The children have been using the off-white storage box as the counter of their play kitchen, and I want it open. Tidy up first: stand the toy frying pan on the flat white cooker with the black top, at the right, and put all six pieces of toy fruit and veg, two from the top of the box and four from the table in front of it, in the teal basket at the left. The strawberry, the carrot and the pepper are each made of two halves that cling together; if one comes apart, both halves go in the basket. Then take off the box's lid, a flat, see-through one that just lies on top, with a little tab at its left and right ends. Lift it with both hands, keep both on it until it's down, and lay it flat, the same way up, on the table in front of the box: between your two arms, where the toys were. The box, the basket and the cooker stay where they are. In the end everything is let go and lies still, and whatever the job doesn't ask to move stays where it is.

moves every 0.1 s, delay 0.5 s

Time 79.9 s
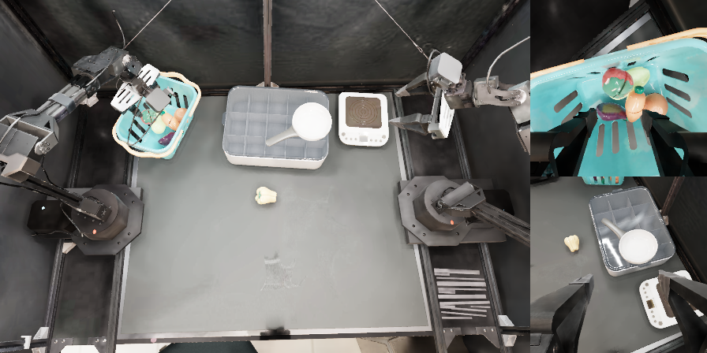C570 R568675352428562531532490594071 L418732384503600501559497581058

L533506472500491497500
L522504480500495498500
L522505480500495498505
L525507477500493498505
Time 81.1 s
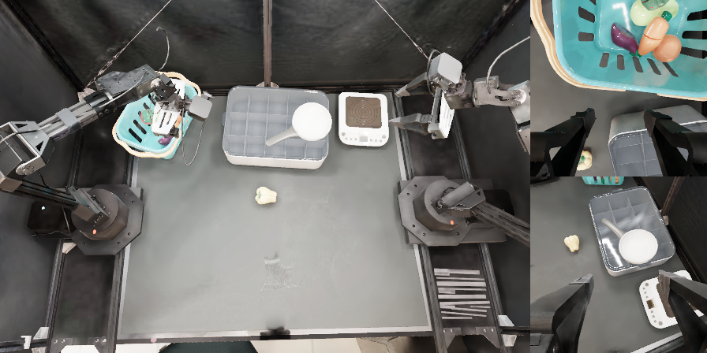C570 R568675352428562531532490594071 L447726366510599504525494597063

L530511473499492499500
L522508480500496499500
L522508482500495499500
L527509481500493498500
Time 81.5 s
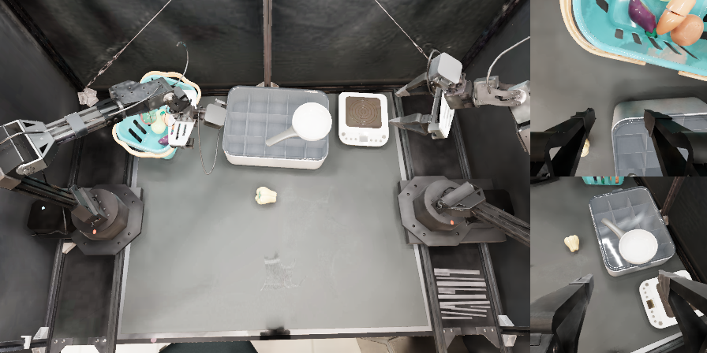C570 R568675352428562531532490594071 L456728360512599504515494599063

L533509476501492497500
L525505483501496498500
L524506484501495498505
L528508482501493497505
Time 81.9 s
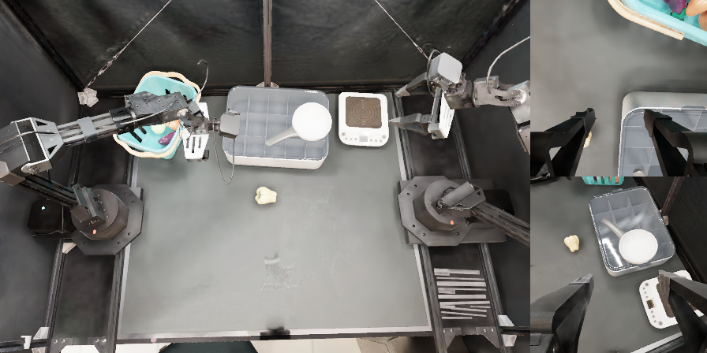C570 R568675352428562531532490594071 L465731353512599503505496600063

L533511476501492497500
L525506482501496498500
L524508483500495498500
L527510482500493497500
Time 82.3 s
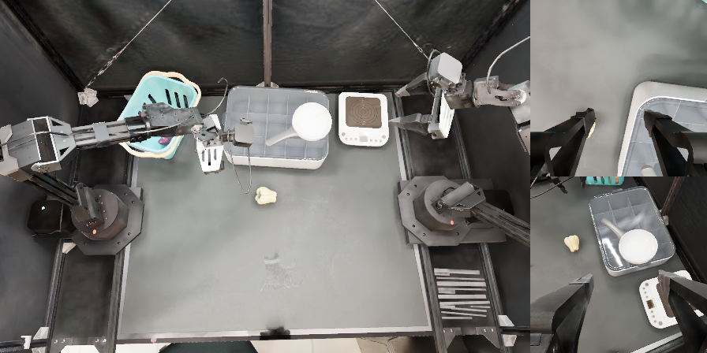C570 R568675352428562531532490594071 L473735346513599504495497600064

L531511479501492497500
L524507482501496497500
L520505485501497497500
L519505488501496497500
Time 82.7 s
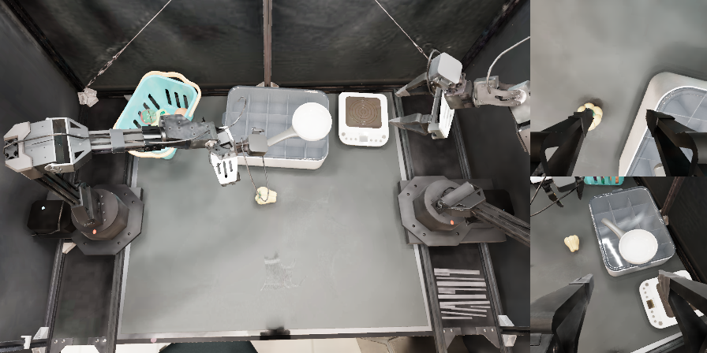C570 R568675352428562531532490594071 L482739340514599505486497599068

L518505488501497498500
L515503489501498498500
L513502492501498498500
L511501493
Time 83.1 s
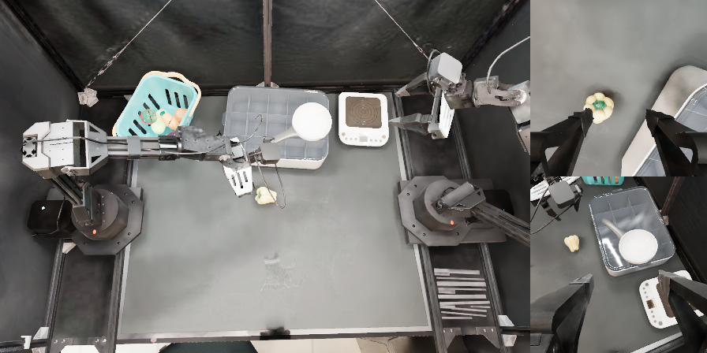C570 R568675352428562531532490594071 L490743335515599506476498597068

L510500494501499498500
L510500494
L510499494500499497500
L510499493
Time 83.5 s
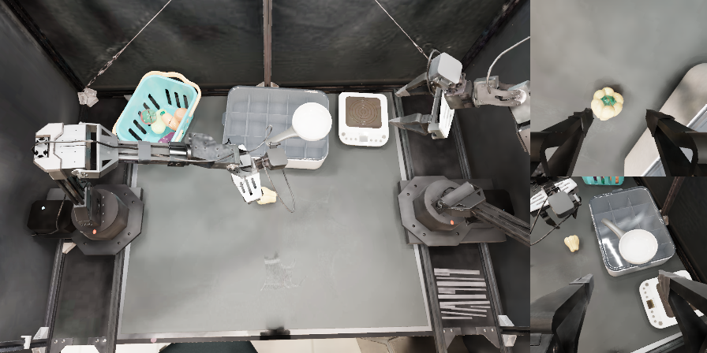C570 R568675352428562531532490594071 L495746332516599507471498596068

L508498495
L506496496
L505496498
L504496498
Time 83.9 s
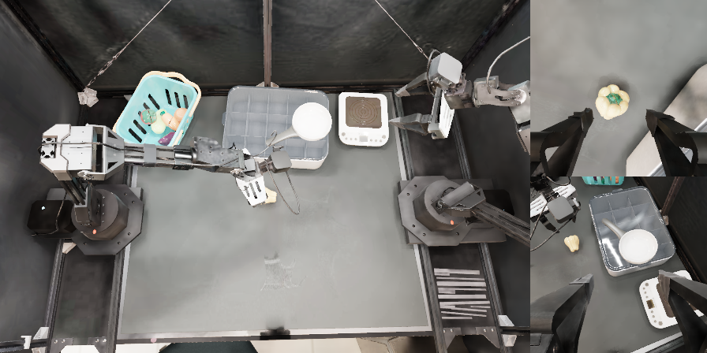C570 R568675352428562531532490594071 L497747330516598507468498595068

L504496498
L504496498
L503496498
L502498499
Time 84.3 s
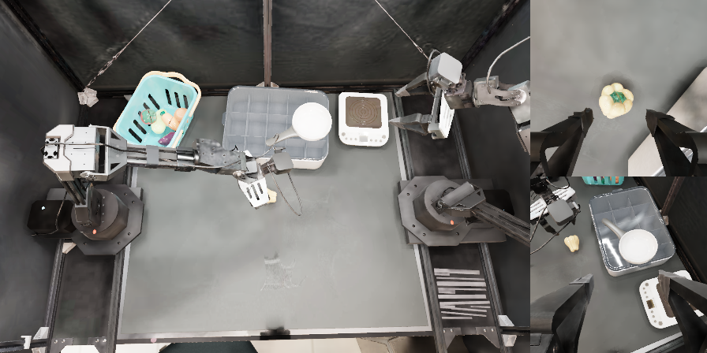C570 R568675352428562531532490594071 L498748330516598507467499595068

L501497500
L501498500
L500499500
L503512501
L507525501501499500500
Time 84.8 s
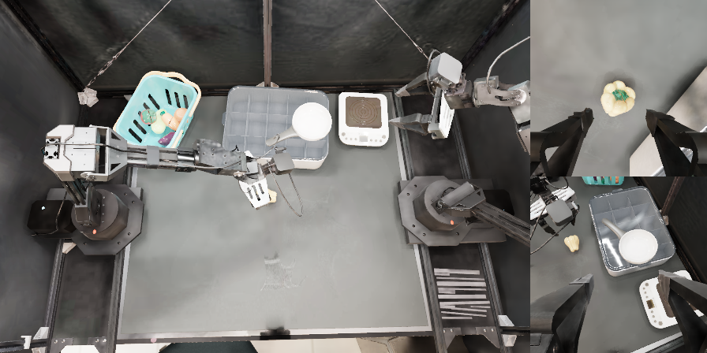C570 R568675352428562531532490594071 L499747329517598507468499595068

L508534502
L506537502
L505532501
L504528501
L502522502
L502516502
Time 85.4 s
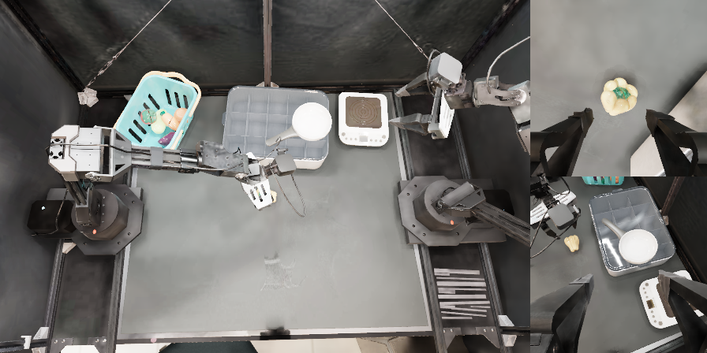C570 R568675352428562531532490594071 L502751330519598508467498595068

L500510501
L499506501
L499504501
L498504501
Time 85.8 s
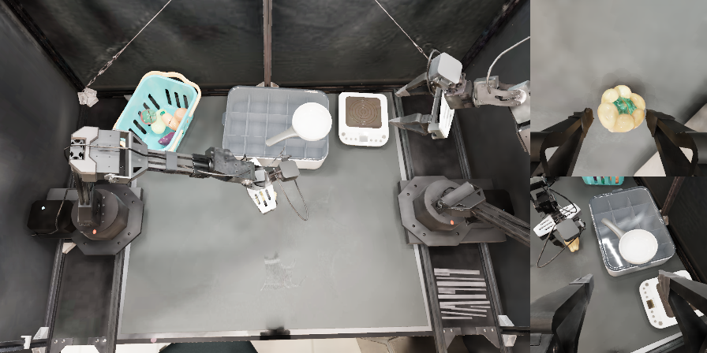C570 R568675352428562531532490594071 L504761330518598508468498595068

L498504501499500501495
L499503501499500501495
L499502502500500501492
L499501501500500500492
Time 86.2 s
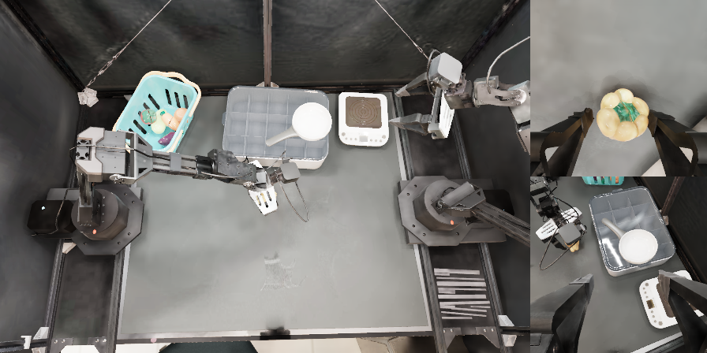C570 R568675352428562531532490594071 L505763330518598508468498595068

L499500502500500500492
L499500501500500500492
L499500501500500500492
L499500500500500500492
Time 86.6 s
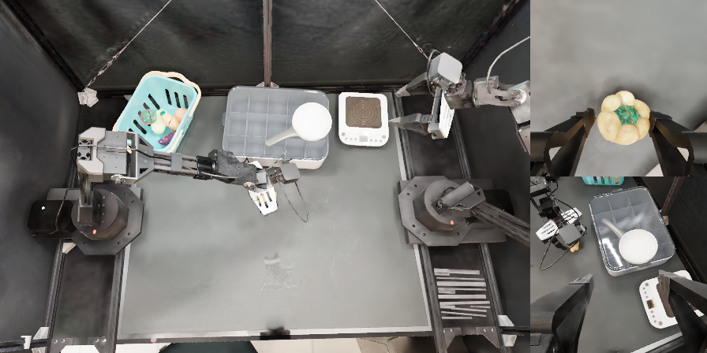C570 R568675352428562531532490594071 L504764329518598508468498595062

L499500500500500500492
L499500500500500500492
L499500500500500500495
L499500500500500500506
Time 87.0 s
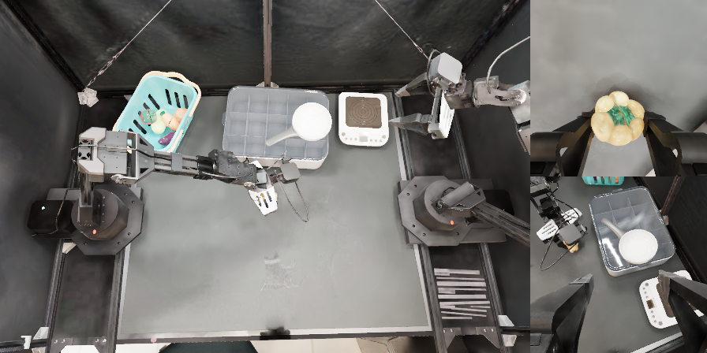C570 R568675352428562531532490594071 L504764330518598508468498595051

L497490501
L495479503500499501500
L487469508499497501500
L483463511499494500500
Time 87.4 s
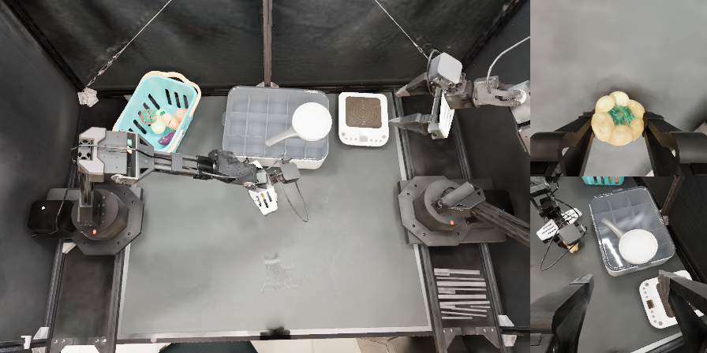C570 R568675352428562531532490594071 L504764330518598508468498595050

L480464513499493500500
L477466513499494501500
L475467513499493501500
L474466514499493501500
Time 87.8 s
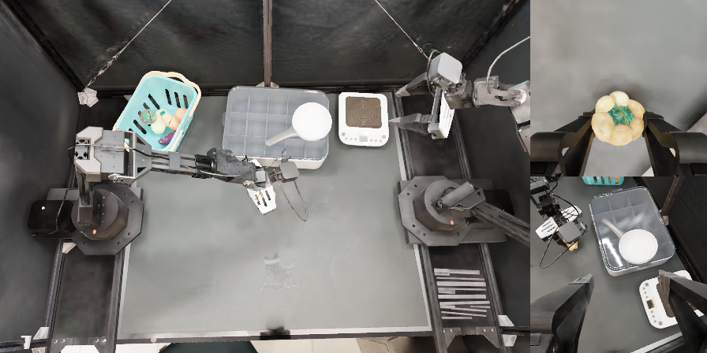C570 R568675352428562531532490594071 L503761330516598508467498594050

L482475510499495501500
R495506501500498498500 L479479511499495501500
R491510503500496495500 L475480513499495501500
R487514504499494493500 L469477517499494502500
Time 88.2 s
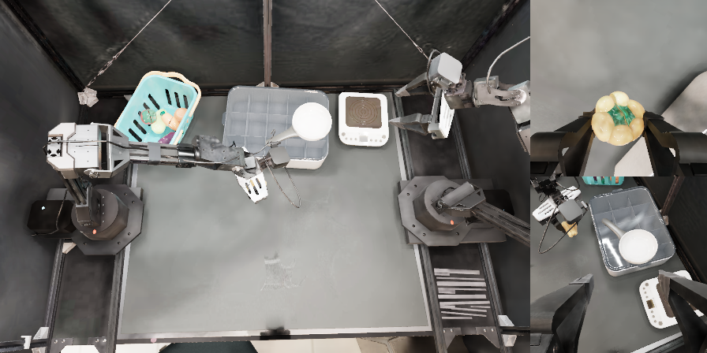C570 R568675352428562531532490594071 L496750335515599508461499592050

R490511504499496495500 L477483513499495501500
R488512505500495494500 L476486513499495501500
R484515507501494492500 L472487514499494502500
R480519507501492490500 L467485518499493502500
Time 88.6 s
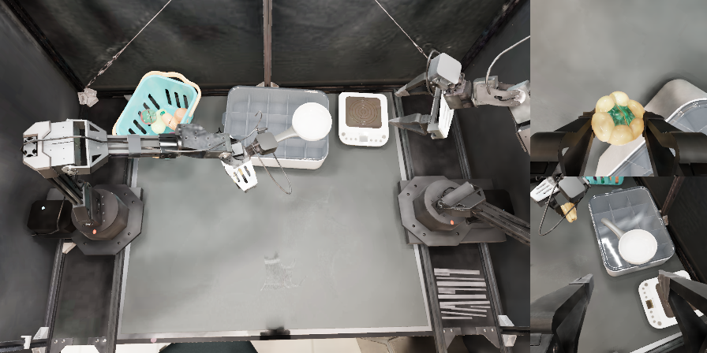C570 R567675352428562531531489594071 L488741339513599508455499589050

R485513505501494493500 L475489514499495502500
R485513507501494493495 L474491514499494502500
R484514508502493492495 L470492515498494502500
R480518507501491490500 L465491519498493502500
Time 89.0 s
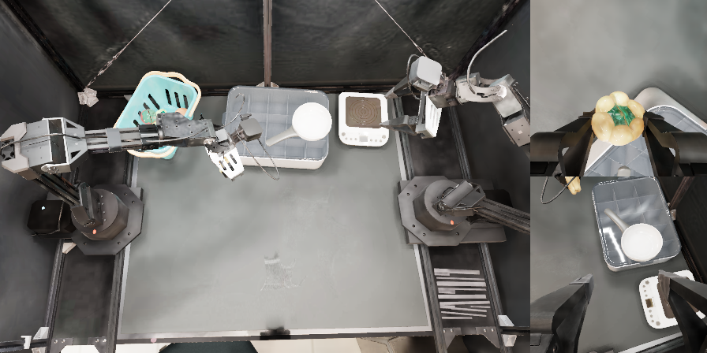C570 R563681353432568526524488596071 L478735345511599507449499586050

R485512505501493493500 L473494515499495502500
R485512505501494493500 L473495514499495502500
R483513506502493493500 L470496515499495502500
R480516506502491491500 L465495519498493502500
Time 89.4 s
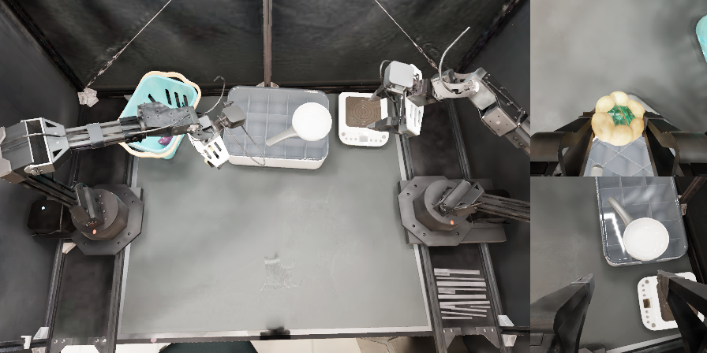C570 R557687355437575520515486598068 L468731350509599507443499582050

R485511505502493494500 L473497514498494502500
R485511505502493493495 L474497514498495502500
R484512507502492492495 L471496515498495502500
R481515506502491491500 L465495519498494503500
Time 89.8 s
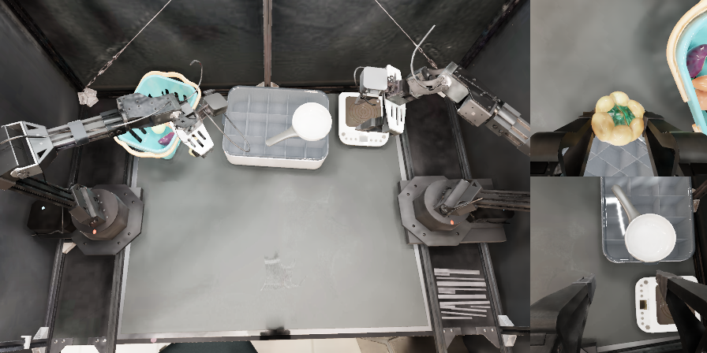C570 R551694357444582515505485599067 L458728356507599507438499578050

R486509505502493494500 L473497514498494502500
R486509504502493494500 L474498513498495502500
R484512506502492492500 L470500515498494503500
R480515506502491491500 L464500519498493503500
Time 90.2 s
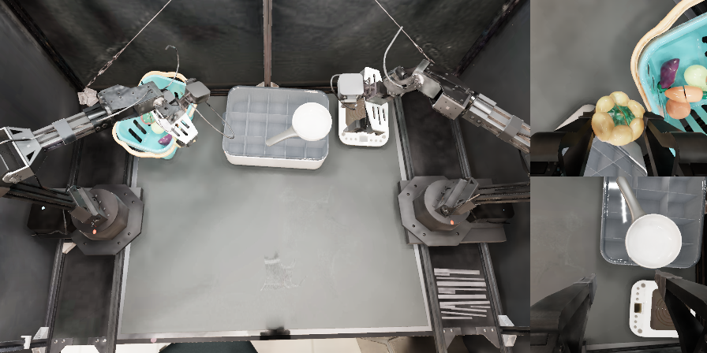C570 R545701359452587511494484599064 L447727362506600506433500574050

R486509504502493494500 L473500514499494502500
R485508505502493494495 L478512511498495502500
R483510506502492492495 L479524510498497502500
R480514506502490490500 L476532514498496502500
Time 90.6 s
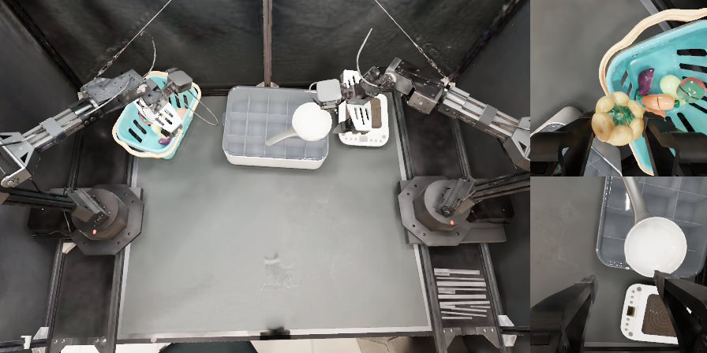C570 R539707361461592508484485598062 L437725368504600505428499570050

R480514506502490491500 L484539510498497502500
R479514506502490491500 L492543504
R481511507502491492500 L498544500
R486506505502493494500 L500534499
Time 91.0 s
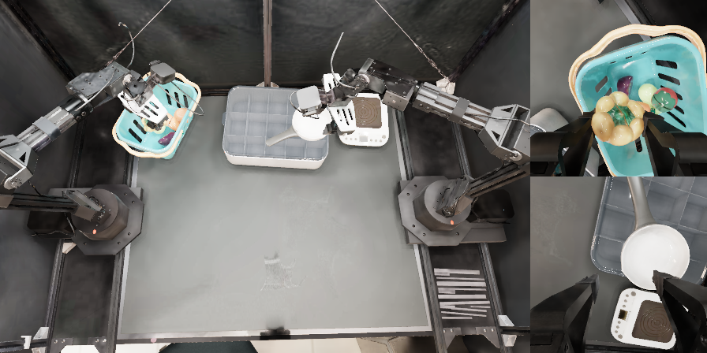C570 R533714363470595506474486596059 L427726373502600505424498565050

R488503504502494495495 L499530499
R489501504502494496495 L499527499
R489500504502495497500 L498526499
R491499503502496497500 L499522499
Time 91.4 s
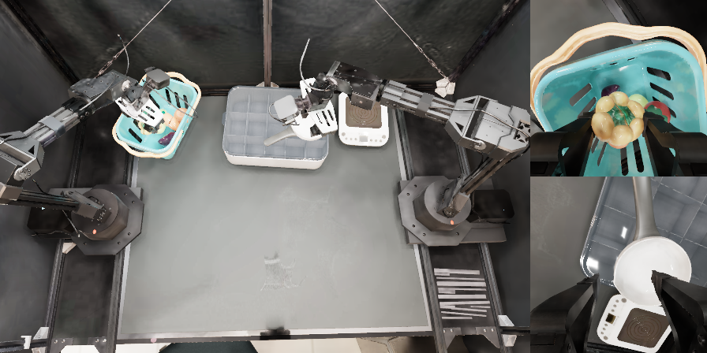C570 R526722365483598504462490592058 L421738376501600504422498563050

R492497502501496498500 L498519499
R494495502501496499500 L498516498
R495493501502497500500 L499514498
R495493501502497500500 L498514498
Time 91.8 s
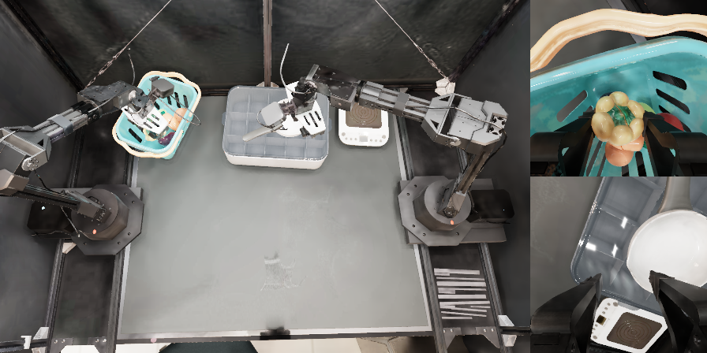C570 R522728367491600504455493589054 L422748376501600504422498563050

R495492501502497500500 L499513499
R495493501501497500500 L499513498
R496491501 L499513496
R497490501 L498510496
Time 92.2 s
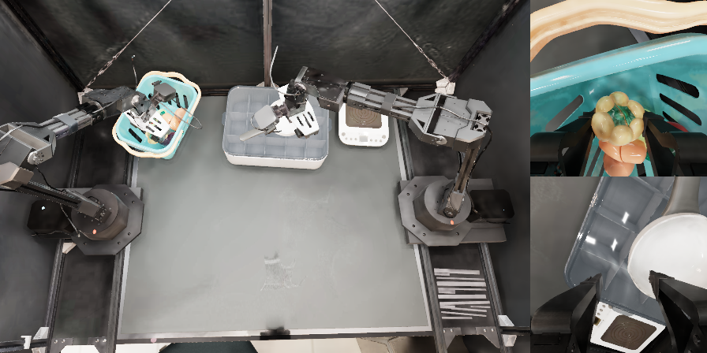C570 R520730368496600503452495588053 L422753376501600505422498563050

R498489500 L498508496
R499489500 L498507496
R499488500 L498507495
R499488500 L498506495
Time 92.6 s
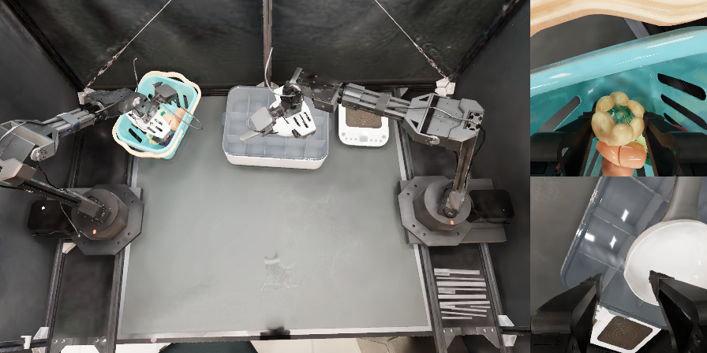C570 R518732368498600503450496587053 L422755377501600505422497563050

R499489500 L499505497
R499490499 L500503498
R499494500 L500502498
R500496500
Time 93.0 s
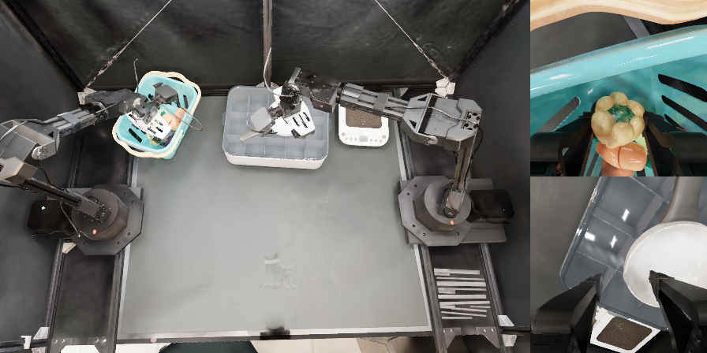C570 R518732368498600503450496586053 L422756377501600505422497563050

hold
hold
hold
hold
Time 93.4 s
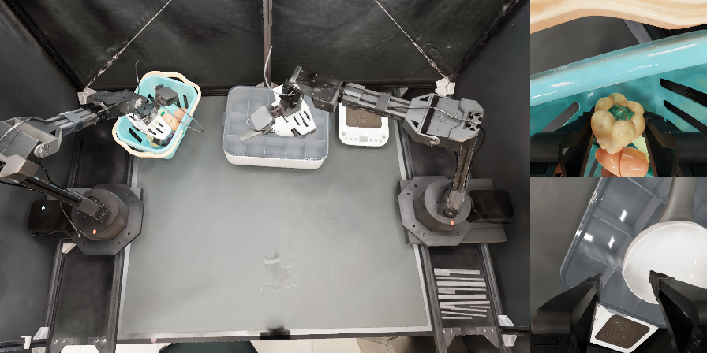C570 R518730368497600504449495586053 L421757376500600503422498563049

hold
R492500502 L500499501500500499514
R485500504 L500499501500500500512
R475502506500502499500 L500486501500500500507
